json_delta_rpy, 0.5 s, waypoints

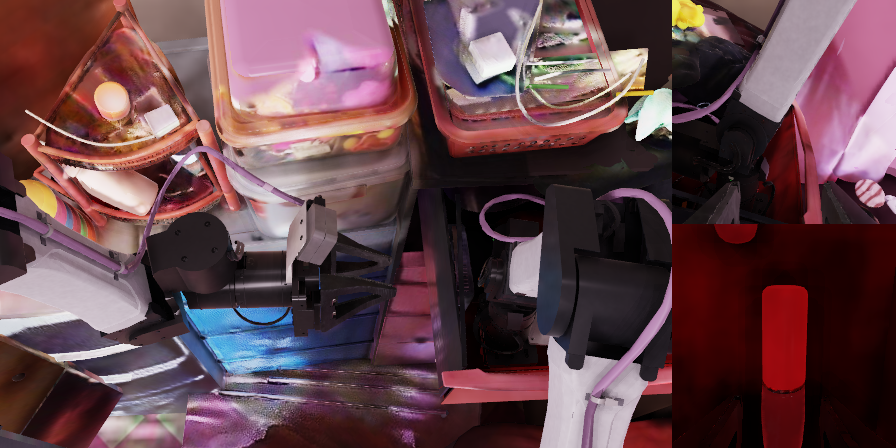R 332 -318 17, -4 -16 -99, -95 -30 9, 32. L 272 -131 326, 32 -95 -2, -90 -31 32, 34. Camera 40 -154 941, 40 12 -91, 29 -96 0

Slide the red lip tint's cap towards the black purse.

{"right": {"position": {"x": -4.6, "y": -1.3, "z": -11.2}, "rotation": {"roll": -0.2, "pitch": 1.3, "yaw": 0.0}, "grip": 0.36}, "left": {"position": {"x": 0.0, "y": 0.0, "z": -0.2}}}
